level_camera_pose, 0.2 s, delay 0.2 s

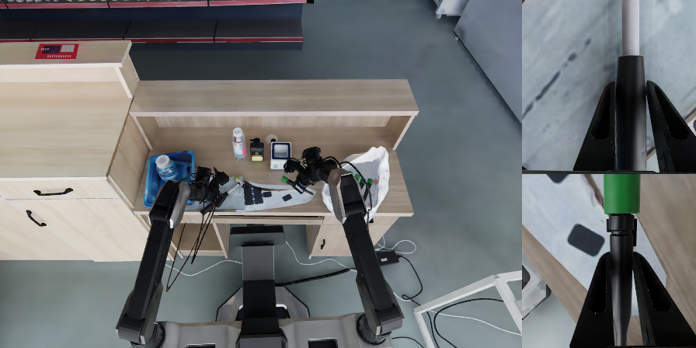R 124 1073 656, -41 87 28, 52 -3 86, 15. L -185 1124 628, 39 84 38, 70 0 -72, 22. Camera 1153, -1 83 55, 100 2 0
R531768414459587528552497586015 L454781407539584538570500428022

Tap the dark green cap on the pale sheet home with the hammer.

R524784412458587524548499588000 L478776405523588542587501450000
